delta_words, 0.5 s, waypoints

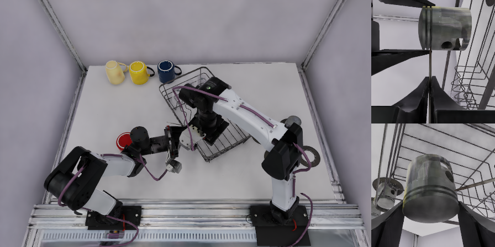R 71 762 428, 1 100 1, -78 0 62, 59. L -11 769 421, 98 2 19, 0 99 -11, 2. Camera 954, -3 86 51, 100 3 0

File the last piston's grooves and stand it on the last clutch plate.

R left 2 near 3 cw 1 close 41 L right 2 down 1 near 1 tipnear 2 tipright 1 close 2
